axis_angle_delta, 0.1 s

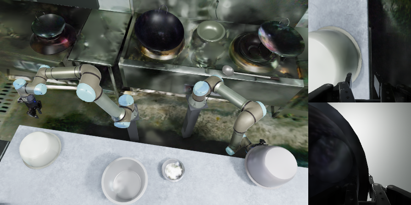R -540 -642 154, -22 8 97, 90 -38 23, 21. L 8 971 219, -26 2 -96, 89 -38 -25, 43. Camera -896 258 1676, 50 -10 -86, -19 -98 0

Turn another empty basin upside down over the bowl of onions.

right position: 0.0 0.4 -1.7; rotation: -0.66 -0.75 0.02 1.0; gripper: 0.0
left position: 0.0 0.0 0.0; rotation: 0.33 0.67 -0.66 0.1
